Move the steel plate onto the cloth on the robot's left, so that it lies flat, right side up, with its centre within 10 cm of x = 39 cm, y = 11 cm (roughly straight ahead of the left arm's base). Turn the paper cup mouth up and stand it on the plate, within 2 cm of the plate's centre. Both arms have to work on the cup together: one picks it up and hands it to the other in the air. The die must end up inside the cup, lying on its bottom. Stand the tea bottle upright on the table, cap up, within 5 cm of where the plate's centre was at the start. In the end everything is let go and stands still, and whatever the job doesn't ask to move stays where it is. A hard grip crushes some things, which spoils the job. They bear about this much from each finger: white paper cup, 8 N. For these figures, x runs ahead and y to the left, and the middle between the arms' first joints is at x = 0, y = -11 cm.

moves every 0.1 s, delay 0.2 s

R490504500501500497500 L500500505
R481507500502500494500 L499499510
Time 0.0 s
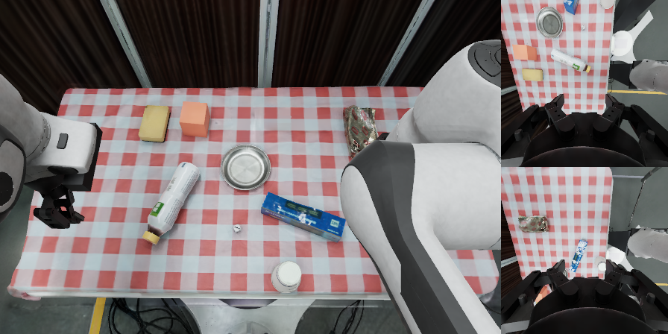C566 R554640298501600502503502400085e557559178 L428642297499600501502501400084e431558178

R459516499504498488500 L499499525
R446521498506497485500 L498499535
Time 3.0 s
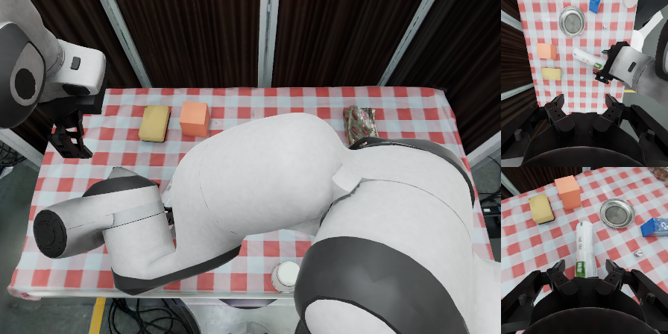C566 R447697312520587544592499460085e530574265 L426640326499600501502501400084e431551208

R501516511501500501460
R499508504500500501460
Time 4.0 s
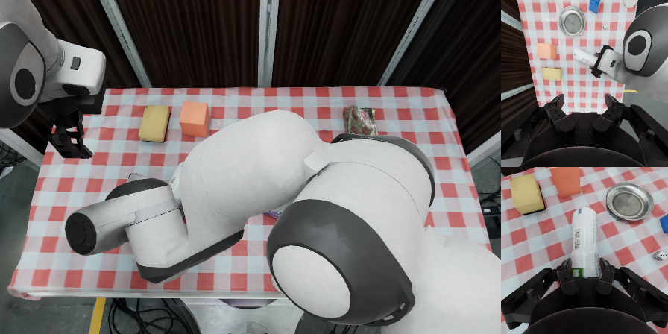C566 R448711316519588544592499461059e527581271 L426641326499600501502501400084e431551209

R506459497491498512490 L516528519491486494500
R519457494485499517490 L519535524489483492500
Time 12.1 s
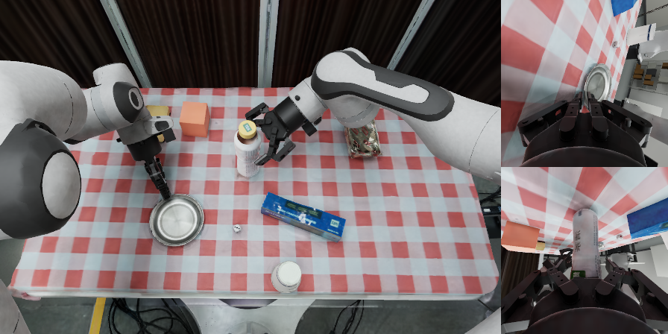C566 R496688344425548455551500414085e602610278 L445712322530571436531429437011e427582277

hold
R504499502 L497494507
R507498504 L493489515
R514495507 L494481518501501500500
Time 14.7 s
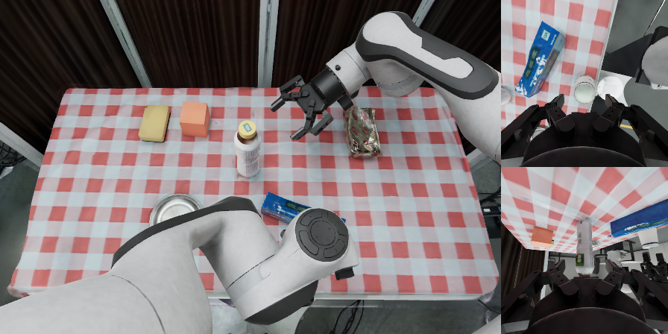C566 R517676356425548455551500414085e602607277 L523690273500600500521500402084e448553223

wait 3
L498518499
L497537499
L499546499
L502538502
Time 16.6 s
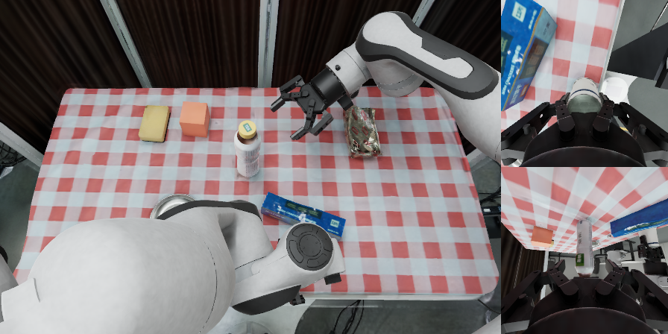C566 R517676356425548455551500414085e602607277 L522707273500600500520500402059e454558237

R499488489489509503500 L489479512487495489500
R498482485484514505500 L487477516486494487500
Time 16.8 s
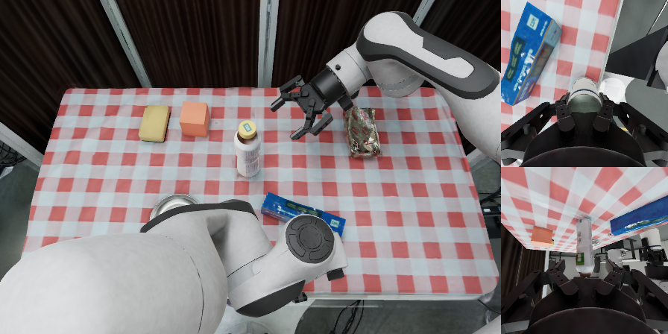C566 R517675355424546455550498413085e603607276 L522701273503600497523496403059e452556233

R499479481482516506500 L485469523483493483500
R499479480481517506500 L482465527480493480500
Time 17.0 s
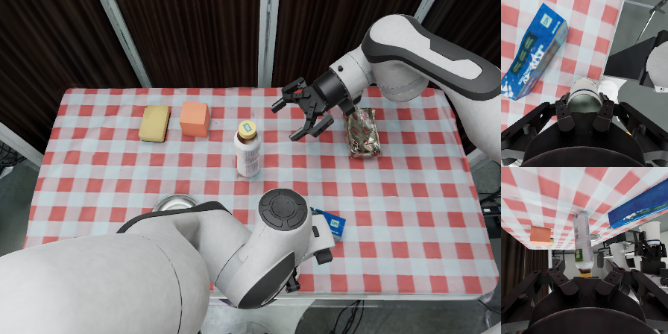C566 R516672353419540457543489410085e605606274 L519697277512599488527485405059e449555231

R496478480481517506500 L478465533480493477500
R495479480481516505500 L478467534481492476500
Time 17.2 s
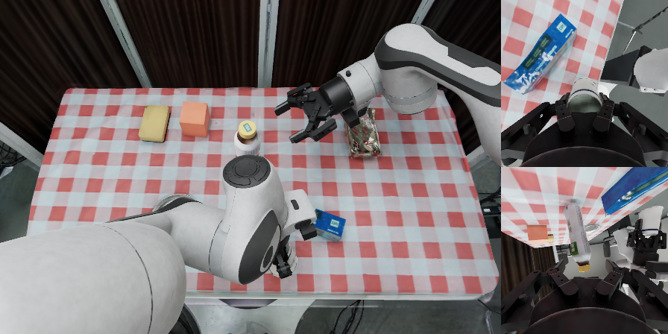C566 R517668349412530462532478408085e610603268 L515691282525594477530470409059e445553229

R495482478481516505500 L481468532482492475500
R494483478481517505500 L481468533482492475500
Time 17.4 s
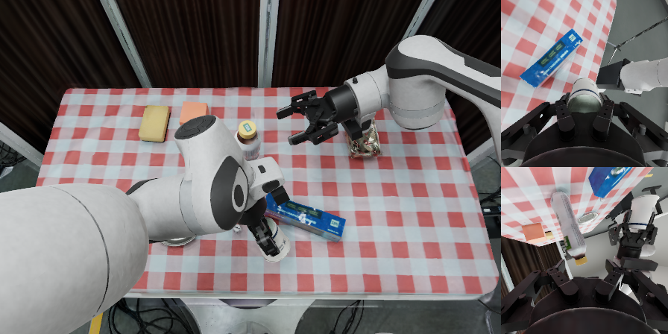C566 R516663345407521469522465409085e614600262 L510683289543584466529452417059e442553231

R493486475482517506500 L480467537484491475500
R492487474482517506500 L480467536485491475500
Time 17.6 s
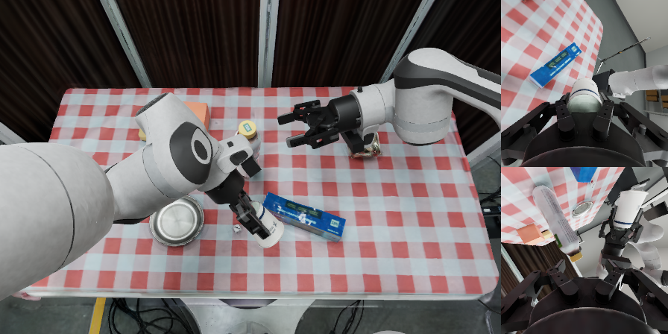C566 R515659340403513478513452413085e617596255 L505677296559570460524437426059e438554236

R490491475481517505500 L480467535485490475500
R489494475481517505500 L480468536485489475500
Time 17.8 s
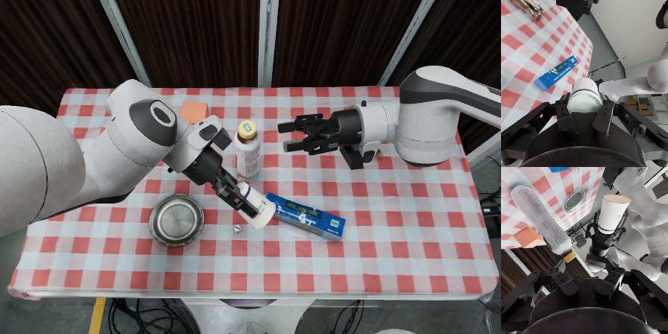C566 R514657335401507489505440420085e619593247 L500670304574553457517425436059e434557244

R488495475481517505500 L481470535487488477500
R489495475481517505500 L482471533488489479500
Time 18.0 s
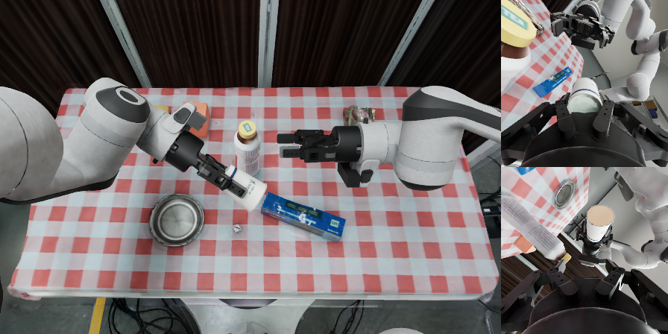C566 R512655330400502501498428430085e621590240 L495663311585533459507416446059e430560251

R488495479483515504500 L490478522492492486500
R487495484486513504500 L493485515496495491500
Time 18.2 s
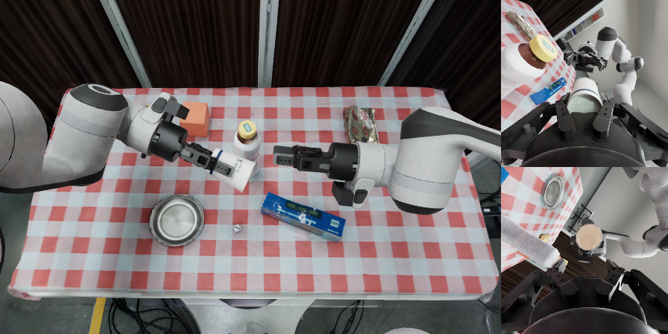C566 R510655324401499513493418443085e622588232 L490658319592515465497411455059e425564257

R487496495492508503500 L500492506499498496500
R489498502497504502500 L501495502
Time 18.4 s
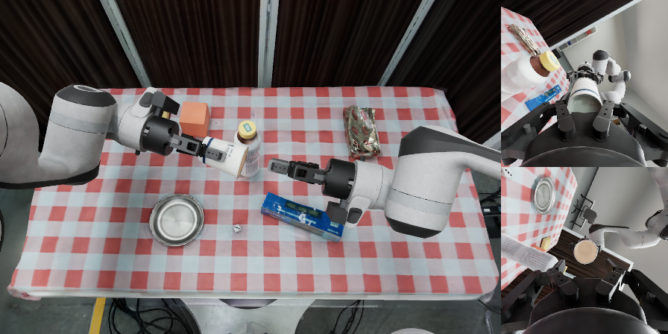C566 R507654319403499524490411455085e623588227 L488654323595505469491409460059e423566260

R494498506 L501498501
R497499504 L501498501
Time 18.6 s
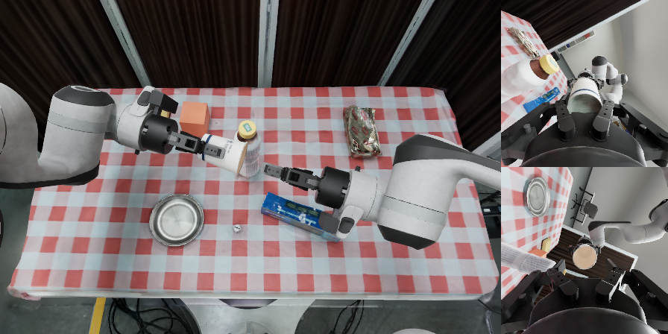C566 R505653318404498528490409460085e624589225 L487653324595502470490409460059e422566260

L501497501
R502499502 L501497501
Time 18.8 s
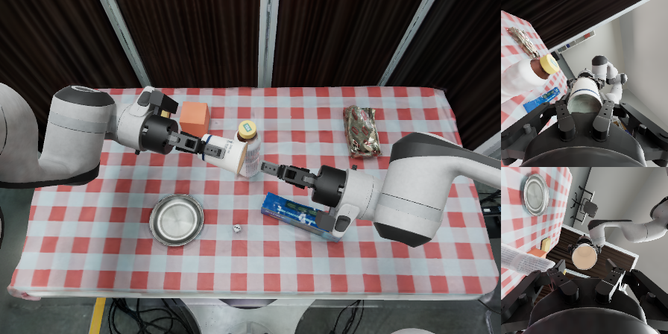C566 R503653319404498529490409461085e624589227 L487653324595502470490409460059e422566260

L500498500
hold
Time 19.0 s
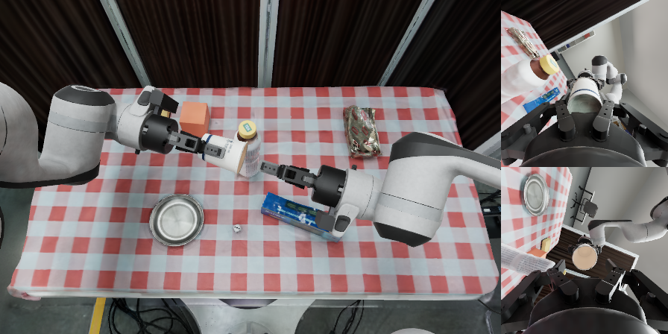C566 R504653319404498529490409460085e624590227 L488653324595502470490409460059e422566260

hold
hold
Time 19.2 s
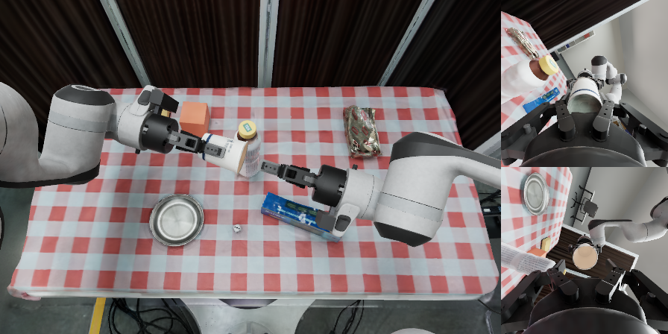C566 R504653319404498529490409460085e624590227 L488653324595502470489409460059e422566260

R488498507
R477497513
R471498515
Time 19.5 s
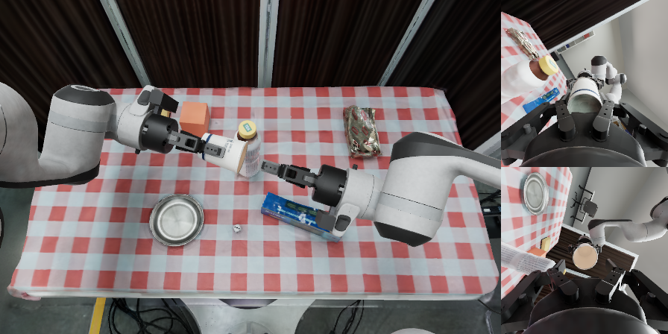C566 R504653319404497529490409460085e624590228 L488653324595502470489409460059e422566260

R475500512
R487500507500501500476
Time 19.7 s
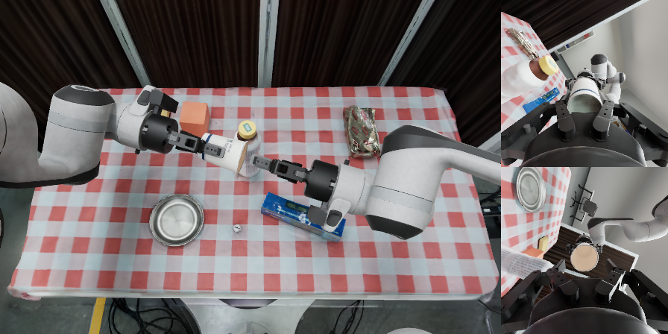C566 R498652322404497529490409460085e624592233 L488653324595502470489409460059e422566260

R493500504500501500476
R497500501500500500479
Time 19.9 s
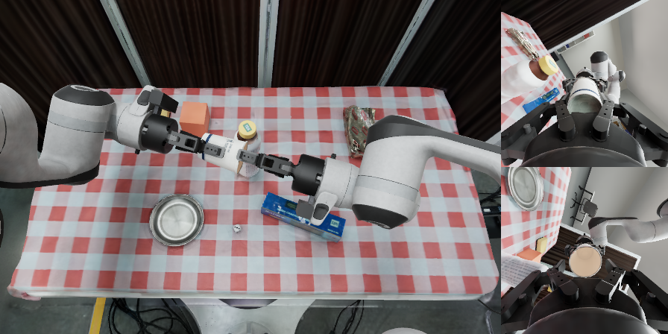C566 R493652324404498529490409460083e623593239 L488653324595502470489409460059e422566260

R499500501500500500489
R500500501 L500500500500500500526
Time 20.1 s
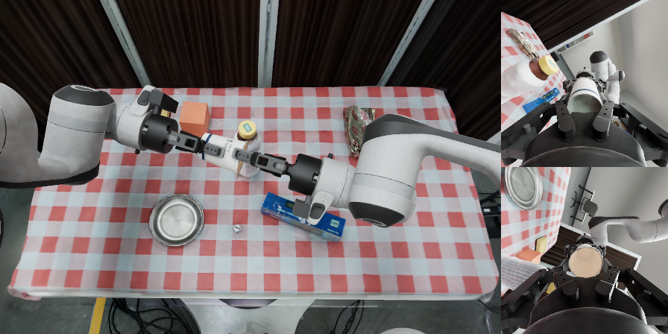C566 R492652324404498529490409460067e623594240 L488653324595502470489409460059e422566260

R500500501 L500500500500500500526
L500500500500500500522
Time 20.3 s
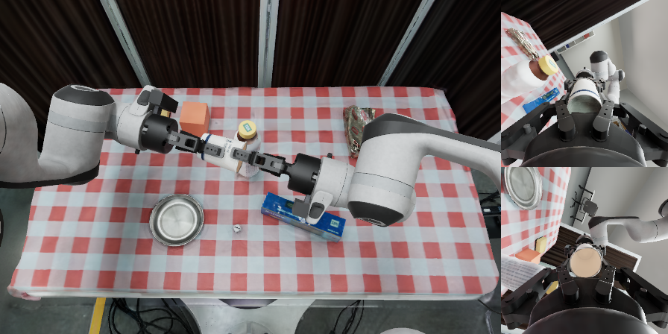C566 R492652324404498529490409460061e623594240 L488653324595502470489409460060e422566260

L500500500500500500514
L500500500500500500505
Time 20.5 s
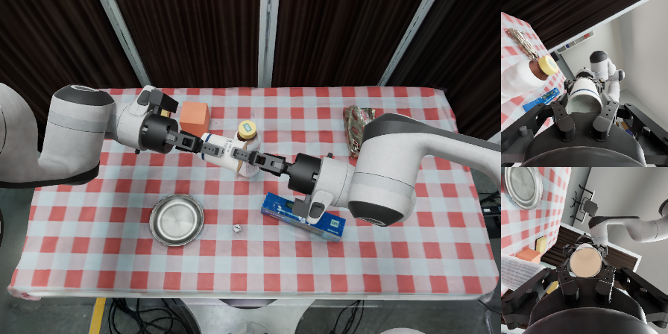C566 R492652324404498529490409460061e623594240 L488653324595502470489409460075e422566260

hold
hold
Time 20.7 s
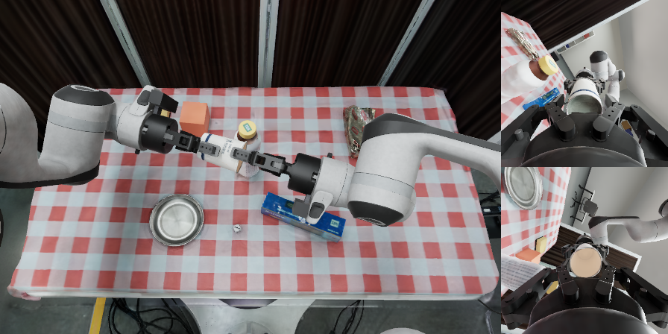C566 R492652324404498529490409460061e623594240 L488653324595502470489409460084e422566260

R508500497 L490500504
R516500494 L480499507
R513503490499499494500 L463499512
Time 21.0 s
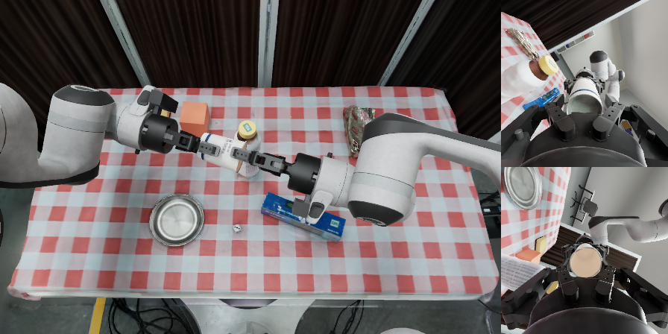C566 R492652325404498529490409460061e623593240 L487653324596502471489409460084e422566260

R504505488498497488500 L455499516500500501500
R479508488496493479500 L463490527500501503500
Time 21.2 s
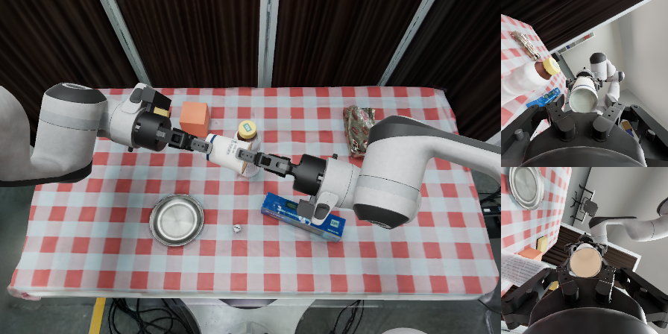C566 R496653324404499529489409460061e623591237 L482652326596502471490409460084e420567261

R467510491495492474500 L476479535500501503500
R460514492494493472500 L492479532501502502500
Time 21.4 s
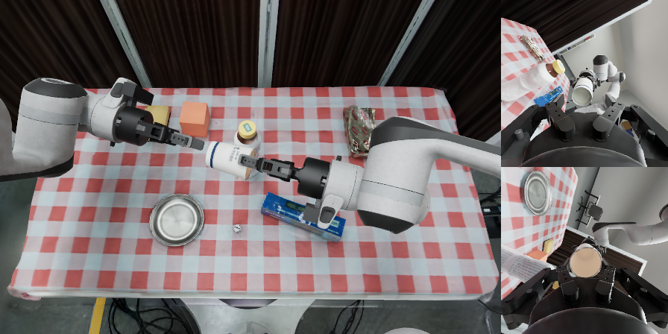C566 R495654321404509527480410461061e619585235 L472652330596503472491409459084e417568262

R462515493494495472500 L496487522
R467519493494496472500 L498498508
